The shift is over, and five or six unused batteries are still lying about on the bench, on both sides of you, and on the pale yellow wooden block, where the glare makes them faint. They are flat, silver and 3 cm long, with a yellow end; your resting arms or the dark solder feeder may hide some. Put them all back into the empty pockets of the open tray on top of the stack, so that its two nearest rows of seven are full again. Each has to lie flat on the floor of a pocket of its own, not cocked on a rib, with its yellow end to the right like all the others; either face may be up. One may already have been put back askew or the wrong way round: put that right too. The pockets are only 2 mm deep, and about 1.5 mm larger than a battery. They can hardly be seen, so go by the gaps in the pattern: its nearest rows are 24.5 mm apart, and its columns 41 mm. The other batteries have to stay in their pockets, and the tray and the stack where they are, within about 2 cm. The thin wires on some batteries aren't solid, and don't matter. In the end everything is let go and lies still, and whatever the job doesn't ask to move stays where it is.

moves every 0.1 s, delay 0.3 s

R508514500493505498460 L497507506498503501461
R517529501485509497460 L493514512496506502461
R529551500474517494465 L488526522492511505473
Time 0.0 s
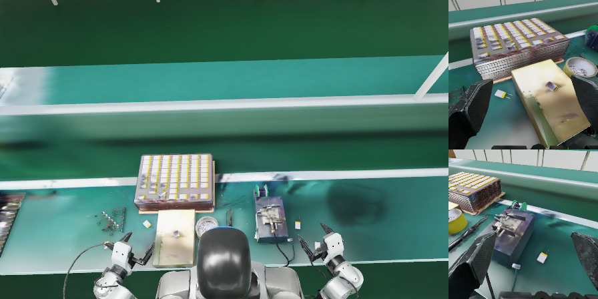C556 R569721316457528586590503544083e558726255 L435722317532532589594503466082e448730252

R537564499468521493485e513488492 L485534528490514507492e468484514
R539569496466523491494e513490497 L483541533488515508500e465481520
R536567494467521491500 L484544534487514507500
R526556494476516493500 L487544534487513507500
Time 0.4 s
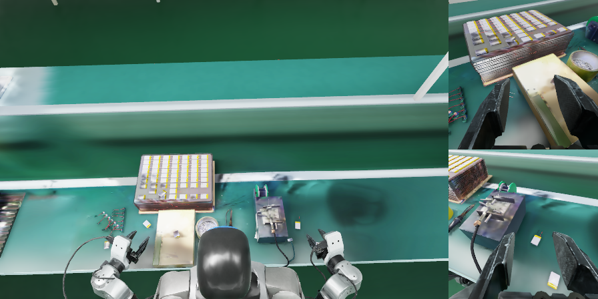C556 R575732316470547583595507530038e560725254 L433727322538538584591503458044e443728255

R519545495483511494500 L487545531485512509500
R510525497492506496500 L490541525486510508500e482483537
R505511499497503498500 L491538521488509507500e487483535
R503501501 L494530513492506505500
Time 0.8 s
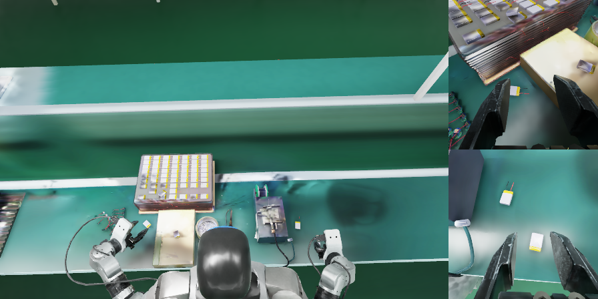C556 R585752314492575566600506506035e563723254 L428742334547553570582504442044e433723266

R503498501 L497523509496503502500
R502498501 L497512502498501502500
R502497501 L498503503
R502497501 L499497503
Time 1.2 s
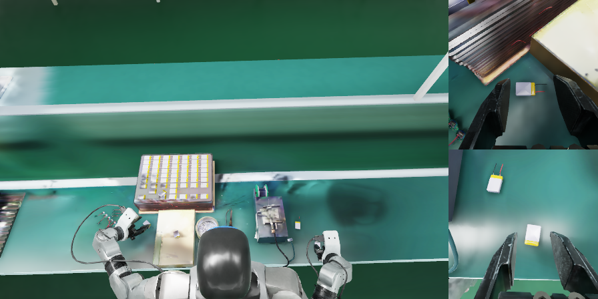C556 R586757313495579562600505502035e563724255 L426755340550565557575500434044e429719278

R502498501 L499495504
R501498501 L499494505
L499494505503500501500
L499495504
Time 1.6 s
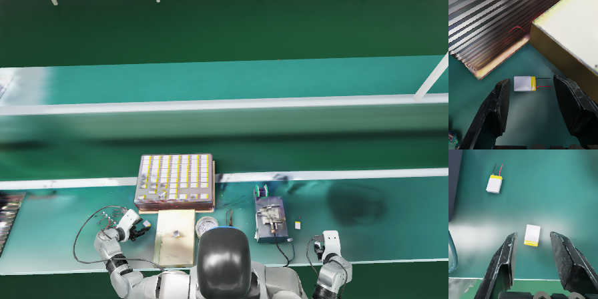C556 R586756313496578562600504502035e563724255 L425758340550567555575499434044e429719279

L499496503
L499497502
L499498501
hold
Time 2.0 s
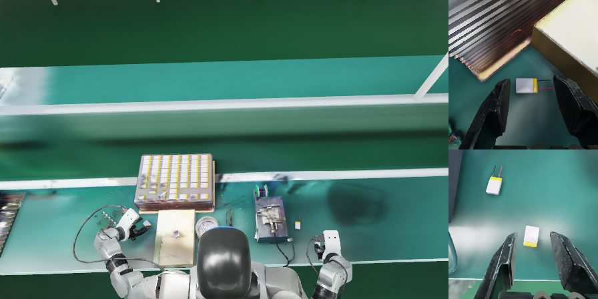C556 R586756313496578562600503502035e563724255 L425757341549567556575500434044e429719279

hold
hold
hold
R501502500500504499500 L499505500
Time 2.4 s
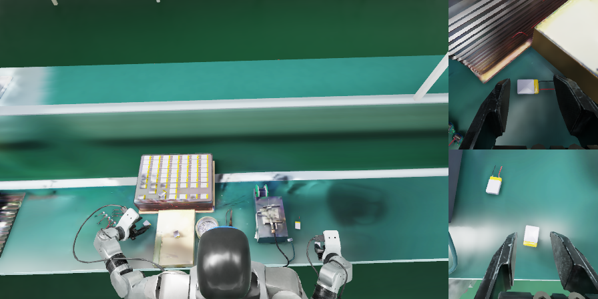C556 R586756313496578562600504502035e562724255 L425757341549567556575501433044e429719280

R501503501500508499500 L498511501
R500508501500510500500 L499518500
R499512500499510500500 L500524498
R498517500499507500500 L501522496
R498518500499504500500 L501518496
R499516500 L502513496
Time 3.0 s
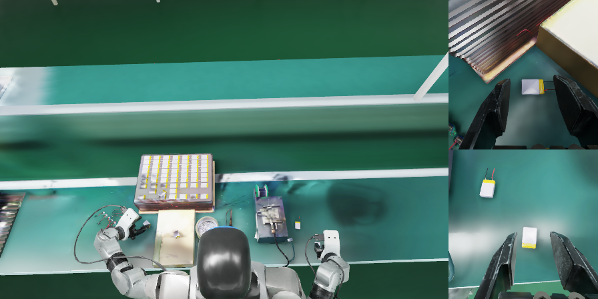C556 R587757314503578563600503493035e560726256 L424759342549565558575502434044e429719282

R498512500 L503509497
R498508501 L503507498
R497505501 L503505498
R497504501 L502505498498501500475
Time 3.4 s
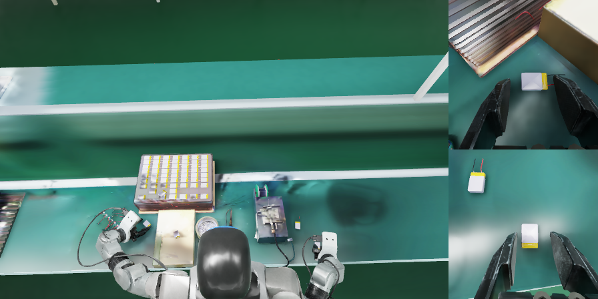C556 R587763314507578562599502487035e557728257 L424763342549566558575502434044e430719284

R497503501 L503504498498501500475
R497503500 L503505498498501500484
R497502501 L502504498498501500491
R497502501 L502504498498501500491
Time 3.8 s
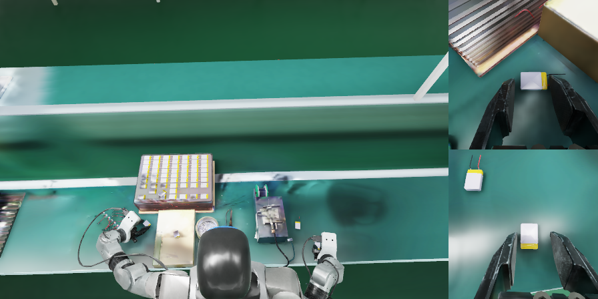C556 R587763314507578562599502487035e557728257 L424764342549566558575502434031e430719285

R497502500 L501504497498500500491
R498501500500499501475 L501503497
R499500500500499500475 L501503498
R500500500500500500486 L501496498e495496491
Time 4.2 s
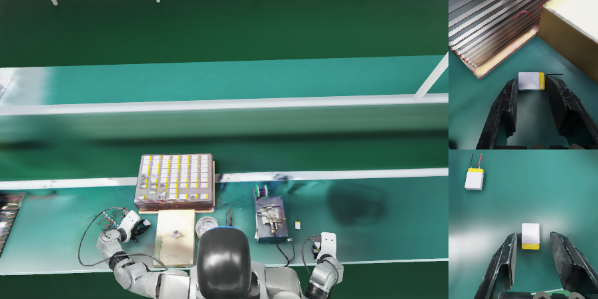C556 R587764314506578562599502487035e557728257 L424764342549566557575503433028e430719285

R500500500500500500492 L501489499500499500490e493495485
R500491500500493501492 L502468503504497499490
R500482501501486501492 L504447511510496499490
R500477503503475501490 L503421520518494499490
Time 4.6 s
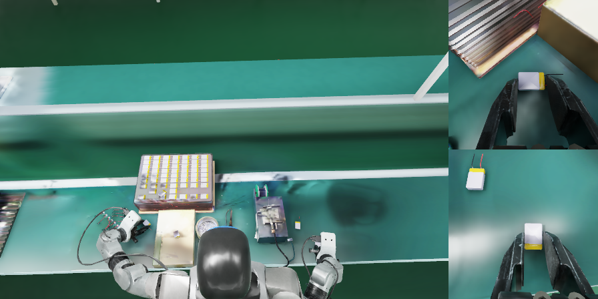C556 R586764314506578562599502488019e557727257 L424764341548567556575502434028e430718283

R500477503504467501490 L503407526522493498490
R500483503504463501490 L504401527524492497490
R499489501503463500490 L504401525524492497490
R498499498501465500490 L504412523521490497490
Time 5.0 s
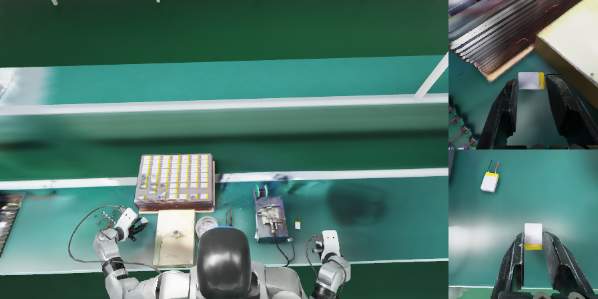C556 R587759314493578562600502508019e563724256 L425750342545564563578506438028e426715274

R497506496499466500490 L504423520517488497490
R498510495499472500490 L506445518510486497490
R499512494499477499490e514488517 L506461515505485498490
R499512495499485499490e510490512 L507487513498483497490
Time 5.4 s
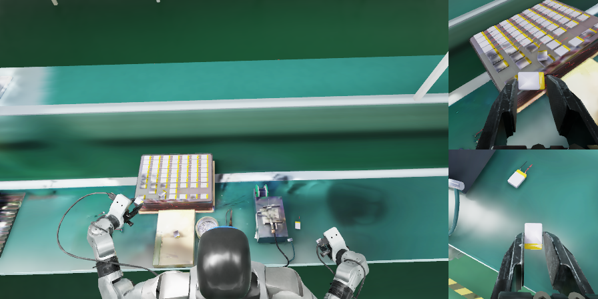C556 R589756314467577554587502550019e572717259 L425722351538547579585515450028e424711273

R499510498500491500490 L507503512493480497490
R499508501501497501490 L509524510488479497490
R502505501 L509537508483478496490
R503503501 L508542506483480496490
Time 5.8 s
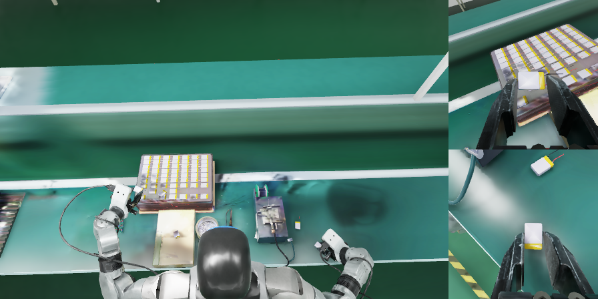C556 R589761312455579541570503571019e576714264 L427713357523544587594513468028e424710277

R503502502e504494502 L506541505484482497490
R502500502e505492501 L503536503488486499490
R501498502 L501529503492490500490
R501497503 L496514502497494502490
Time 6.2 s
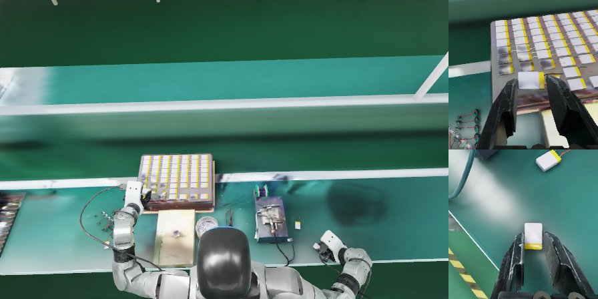C556 R589763312454579540569504573019e577714266 L430727361505560580600503491028e428716285

R502497503 L497501502500497502490
R503497502 L497493503502499502490
R502497502 L497492503503499501490
R501497502 L498491504503499501490
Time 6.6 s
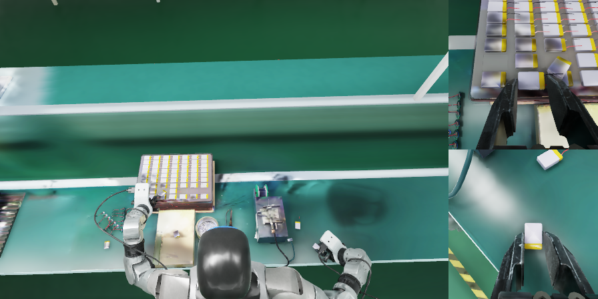C556 R589764312453579540569504573019e578713266 L431738361499569573600501501028e433721289

R501498502 L498491504504499501490
R501499501 L498492503503499500490
L499495502
L499497501
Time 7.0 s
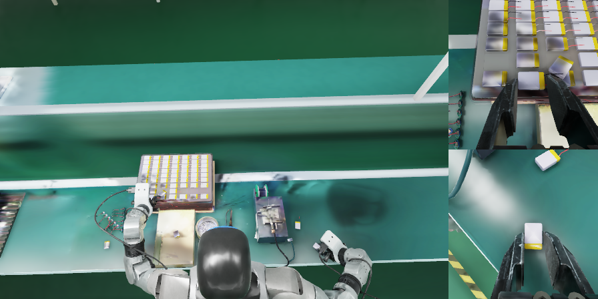C556 R589763313453579541569503572019e578712266 L431738361497569572600502502028e433720289

L500498501
hold
hold
hold
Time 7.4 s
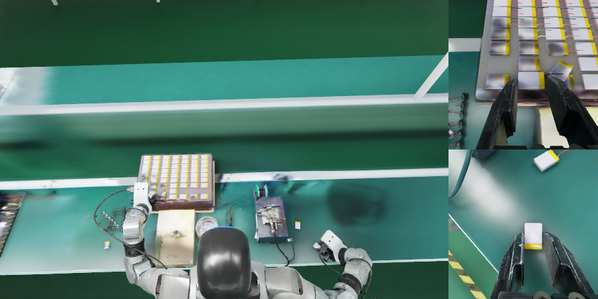C556 R590763313454578541569503572019e578712266 L431737362497568574600502503028e433720289

hold
R500500500500500500514 L500504500
R500500500500500500509 L500507501500501501490
R500500500500500500506 L500510501
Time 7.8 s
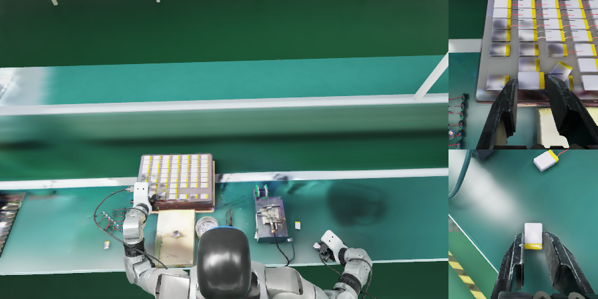C556 R590763313454578541569503572019e578712266 L431736362497567574600502503028e433720289

L500513500
R500496500 L499511500
R500492500 L501509500
R500485500502501502515e505488492 L501506499
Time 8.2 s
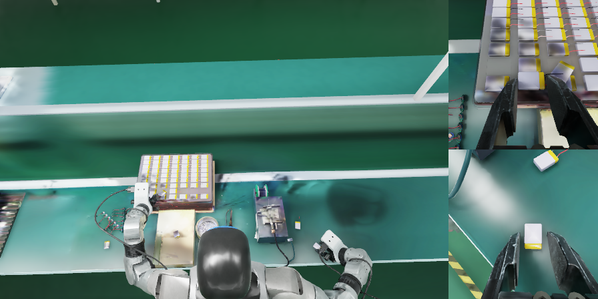C556 R590763313454578541569503572028e578712266 L430738362497567574600503502028e433721289

R501480500505503503515e505486489 L501505499e496497495
R502478499513507510510 L500504499e495496494
R503479499521510517500 L502503499
R507481500525515518500 L503503499
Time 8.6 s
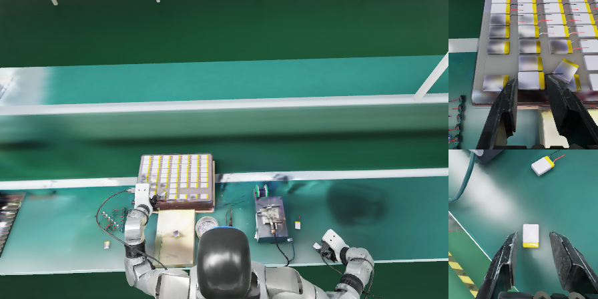C556 R590760313454578543570502572038e578711265 L430739362496566575600503502028e433721288

R509486497523519516500 L500502499
R507491498517524512500 L500502499
R506493499513527509500
R503496501506532505500
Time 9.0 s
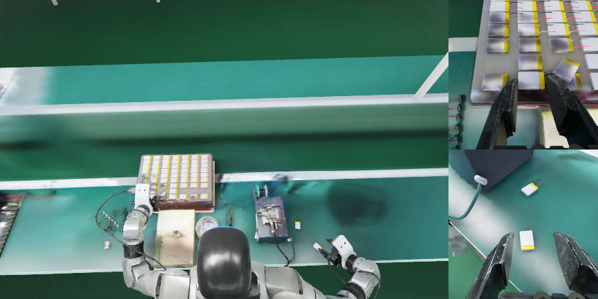C556 R591755313450558564579500562043e576712261 L431740362497567574600503502028e432721287

R502495504502535503500 Le495495496
R499496505496539502500e475490460 Le495495496
R498497506492542502500e476492469
R493501504487545505500
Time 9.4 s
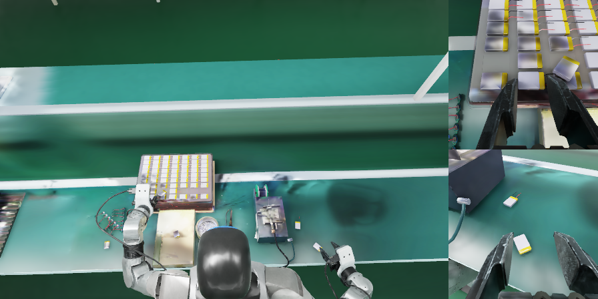C556 R591754312472544585595501531043e569715252 L430741362497567574600503502028e432720286

R490504502483547507500
R489506499481543509500
R488509496480539510500
R491513493483530508500
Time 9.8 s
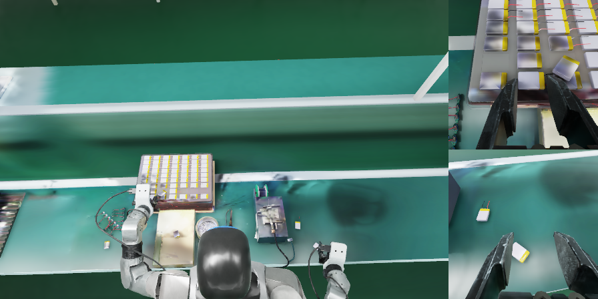C556 R590753315517552584597504478043e562715243 L431741362497567574600503502028e431719286

R491518491486522506500
R495514490491512503500
R496509493495505502500 Le496496497
R496505497 Le496496497
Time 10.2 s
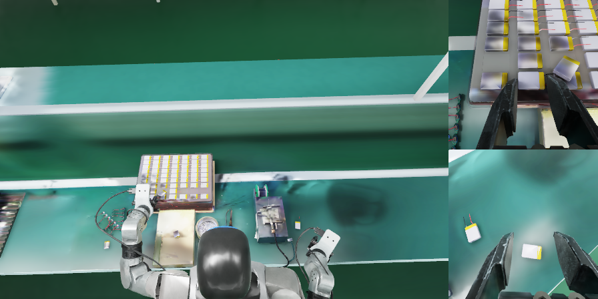C556 R586753318543568559578505437043e559723251 L431741362497567574600503502028e431719286

R496504499
R496503499
R496502499
R496501500
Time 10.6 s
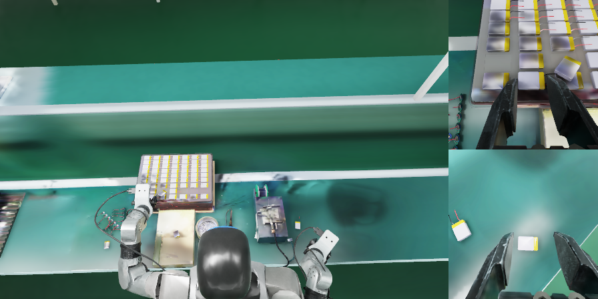C556 R586756316546572551573502431043e558726253 L430740362497567574600503502028e430718285

R498501500
hold
hold
hold
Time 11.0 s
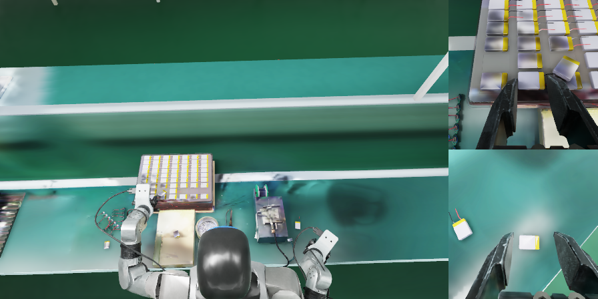C556 R585756316546573551573502431043e558726253 L431741362497567574600503502028e430718285

hold
L499500500500500500514
L500500500500500500505
hold
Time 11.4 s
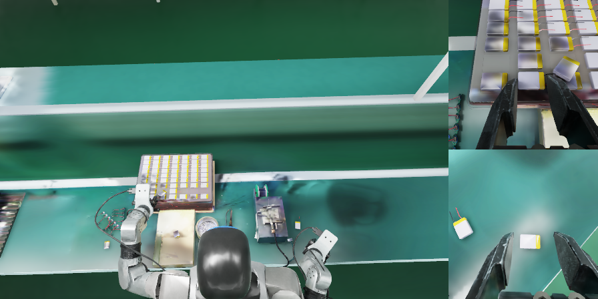C556 R585756316546573551573503432043e557726253 L431740362497567574600503502028e430718285

hold
hold
hold
hold
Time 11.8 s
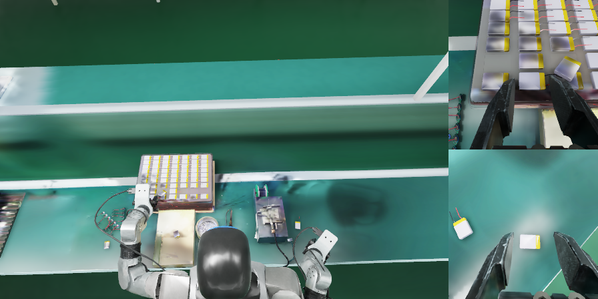C556 R585756316546573551573503432043e557726253 L430740362497567574600503502033e430718285

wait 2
L500496500
L500492500
L500486500
L498482501
L499484502502497500500
L499487504502493500500e501498506
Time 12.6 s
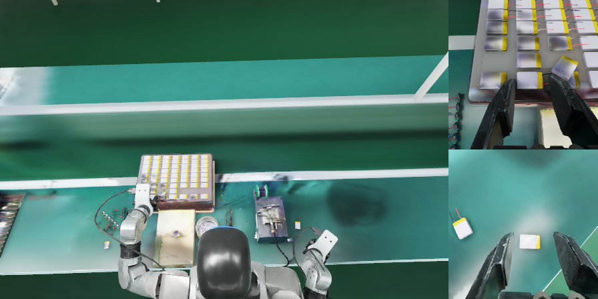C556 R585756316546573551573503432043e557726253 L431740362497568574600502501033e430718286

L500489510505484500500e513509516
L501490516506478500500
L504494519505472500500
L500494518503468503500
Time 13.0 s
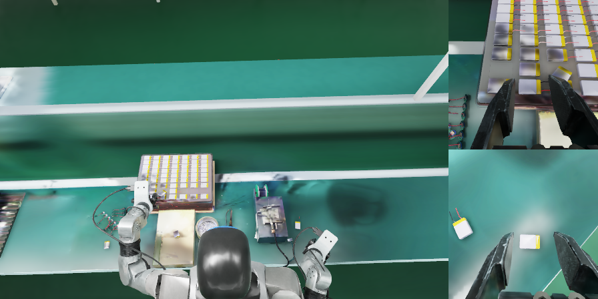C556 R585756316546573551573503432043e557726253 L430734364490565575599504510033e433719291

L505499510495466503500
L505501502487464504500e547495538
L511505493479467503500e551485538
L514507488474471502500
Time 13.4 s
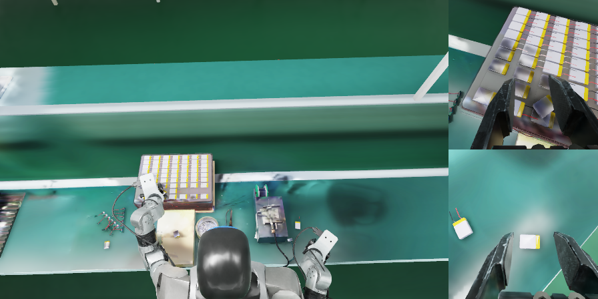C556 R585756316546573551573503432043e557726253 L432732371469561572592500539033e445723301

L517511488477479501500
L504512484479482504500
L499508490488490504500
L502499499496496503500
